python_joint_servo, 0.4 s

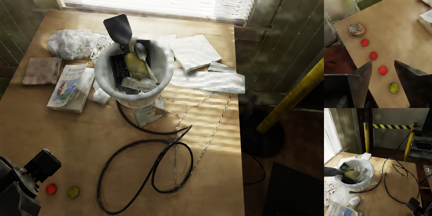R joints 57 102 70 -24 0 -1, 246 376 132, 31 47 -83, 84 -54 1, 41. Camera 152 2 765, 49 6 -87, 12 -99 0
arm.servo_j([0.989, 1.780, 1.228, -0.420, -0.002, -0.010])
arm.gripper.move(0.041)

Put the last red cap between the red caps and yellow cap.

arm.servo_j([0.997, 1.748, 1.278, -0.511, 0.003, -0.004])
arm.gripper.move(0.042)
